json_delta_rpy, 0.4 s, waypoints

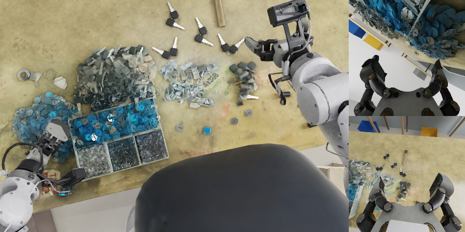R 464 -251 241, 83 10 -55, 14 -99 3, 121. L 335 340 103, 74 -21 -65, -29 77 -57, 121. Camera 187 30 920, 17 -3 -99, -18 -98 0

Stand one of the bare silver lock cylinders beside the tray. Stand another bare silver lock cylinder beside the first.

{"left": {"position": {"x": -104.1, "y": 79.8, "z": -36.1}, "rotation": {"roll": 20.3, "pitch": 20.7, "yaw": -12.2}}}
